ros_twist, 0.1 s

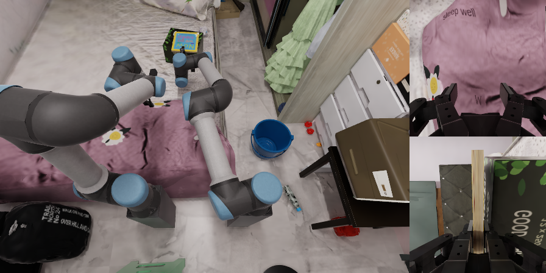R 969 104 599, 100 0 -1, -1 0 -100, 11. L 478 236 703, -1 -21 -98, -100 6 0, 60. Camera -188 -16 1557, 47 -1 -88, -2 -100 0

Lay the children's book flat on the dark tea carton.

right_twist: {linear: {x: -0.001, y: 0.000, z: -0.005}, angular: {x: 0.00, y: 0.00, z: 0.00}}
right_gripper: {position: 0.000}
left_twist: {linear: {x: 0.000, y: 0.000, z: 0.000}, angular: {x: 0.00, y: 0.00, z: 0.00}}
left_gripper: {position: 0.060}
